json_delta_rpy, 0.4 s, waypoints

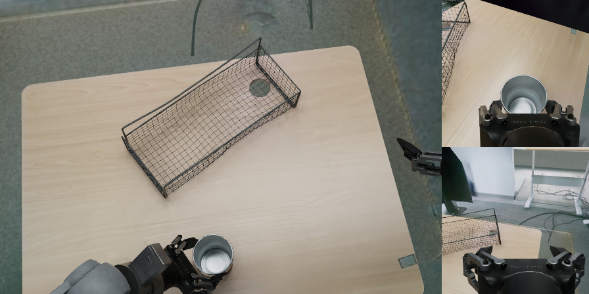R 426 -338 280, 79 24 -56, 27 -96 -4, 102. L 295 40 71, 25 -62 -74, -89 -44 7, 73. Camera 109 51 1117, 37 -5 -93, -14 -99 0

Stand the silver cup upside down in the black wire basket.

{"right": {"position": {"x": -25.8, "y": 63.6, "z": -14.6}, "rotation": {"roll": 20.5, "pitch": 2.5, "yaw": 3.2}}, "left": {"position": {"x": 7.1, "y": 0.0, "z": 69.8}, "rotation": {"roll": -17.6, "pitch": 14.9, "yaw": 6.9}, "grip": 0.60}}
